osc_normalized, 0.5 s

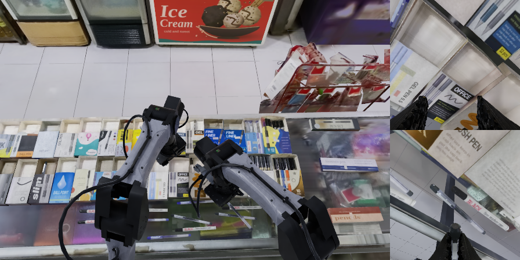R 254 -63 98, -15 -11 -98, 64 -77 -1, 8. L 390 108 104, -2 -1 -100, 62 -79 0, 44. Camera 40 48 934, 48 -3 -88, -4 -100 1

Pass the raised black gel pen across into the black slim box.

[0.116, 0.015, 0.003, 0.021, 0.024, -0.517, 1.00, -0.025, -0.106, 0.075, 0.047, 0.019, 0.521, 0.07]
